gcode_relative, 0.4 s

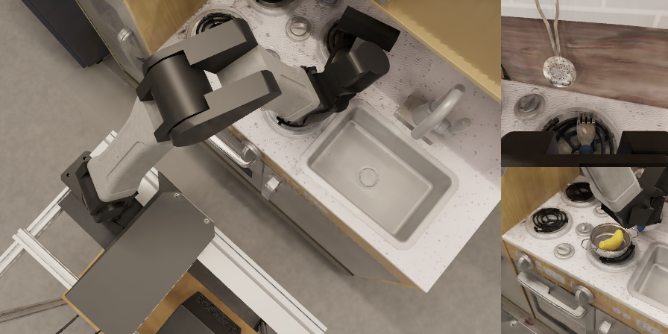R 513 -133 97, 88 22 -41, 24 -97 -1, 17. Camera 96 -237 884, 14 13 -98, 67 -74 0

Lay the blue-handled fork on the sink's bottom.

G91 G1 X-8.8 Y-1.7 Z7.4 A0.0 B0.0 C0.0 S0.0
